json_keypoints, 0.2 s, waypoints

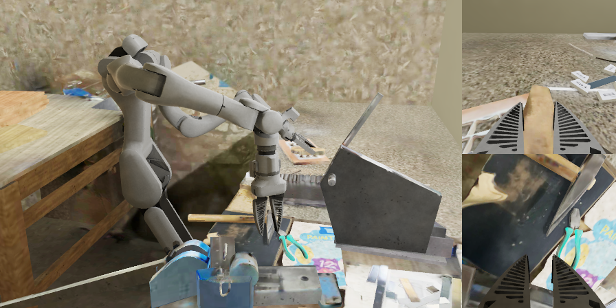R 511 -422 79, 6 -12 -99, 88 47 0, 45. L 684 371 63, 80 -4 -60, -5 -100 0, 59. Camera 533 -1766 812, -10 93 -34, 99 10 0
{"right": {"points": [504.1, -407.8, 197.8, 482.6, -437.3, 79.1, 539.6, -406.7, 78.7]}, "left": {"points": [587.7, 376.4, 135.6, 681.5, 331.7, 63.7, 685.6, 410.5, 63.3]}}

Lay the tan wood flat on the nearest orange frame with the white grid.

{"right": {"points": [533.0, -374.4, 189.7, 496.4, -409.3, 70.9, 583.1, -370.5, 70.9]}, "left": {"points": [591.5, 392.3, 133.4, 686.9, 369.2, 61.8, 688.4, 407.0, 61.7]}}
